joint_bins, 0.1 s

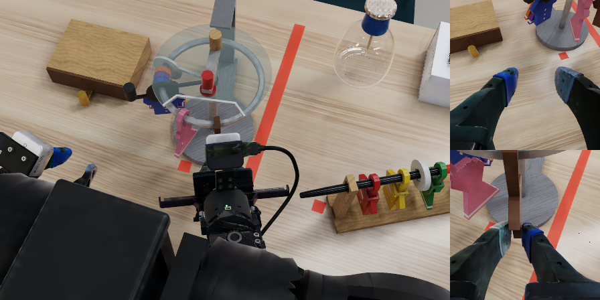R joints -3 9 -47 80 11 -22 -9, 276 38 89, 78 36 -51, 41 -91 -1, 8. L joints 29 -66 43 102 -53 21 -36, 196 203 138, 87 -25 -42, -28 -96 -1, 36. Camera -49 -77 800, 43 14 -89, 31 -95 0

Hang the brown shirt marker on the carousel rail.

128 128 128 128 128 128 128 55 128 128 128 128 128 128 128 107
